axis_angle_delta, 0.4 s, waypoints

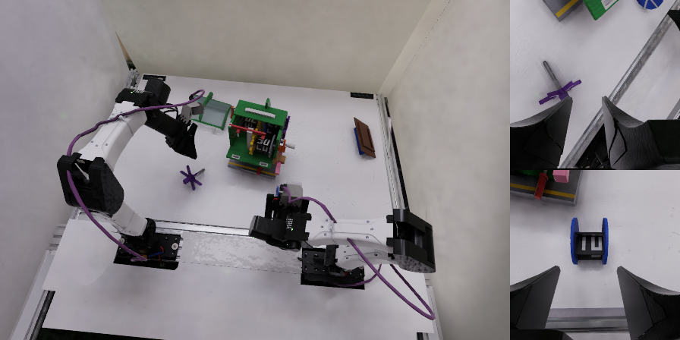R 153 -131 96, 87 -1 -50, 0 -100 1, 73. L 270 183 187, 7 -65 -76, -67 -59 45, 40. Camera -161 -50 922, 47 3 -88, 10 -99 2

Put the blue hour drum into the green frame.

right position: 0.0 0.0 0.0; gripper: 7.4
left position: -3.6 6.1 -7.4; rotation: 0.30 0.46 0.84 31.0; gripper: 4.0
